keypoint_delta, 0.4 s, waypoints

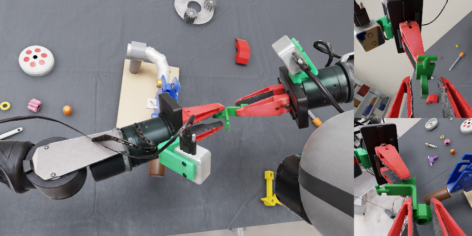R 199 359 155, -85 50 -12, 21 55 81, 16. L 148 364 138, 93 1 38, 23 77 -59, 26. Camera 700, 22 92 33, 97 -24 0

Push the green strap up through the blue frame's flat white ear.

R500500500503509513497491487 L502499501499506501496499506
